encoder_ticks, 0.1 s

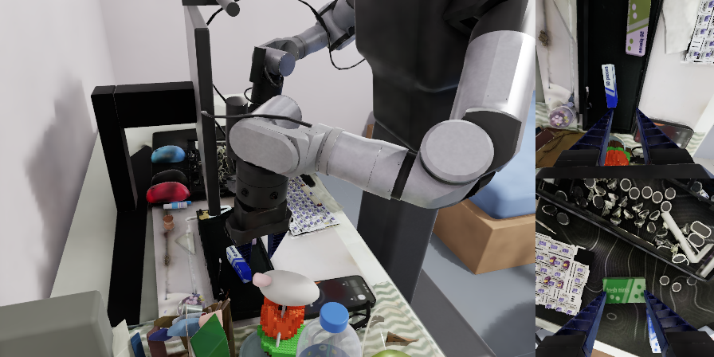R joints 5 -59 14 -117 -48 66 -88, 257 -335 20, 24 12 -96, 44 -90 0, 66. L joints -39 39 -34 -95 51 91 125, 370 172 59, 3 -14 -99, -98 -20 0, 44. Camera 500 722 574, -22 -83 -51, -97 25 1
2110,1380,2212,714,1502,2802,1048,66,1601,2496,1664,963,2633,3086,3476,44

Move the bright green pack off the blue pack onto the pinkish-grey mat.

2109,1384,2216,720,1505,2799,1046,91,1596,2503,1654,963,2641,3078,3469,44
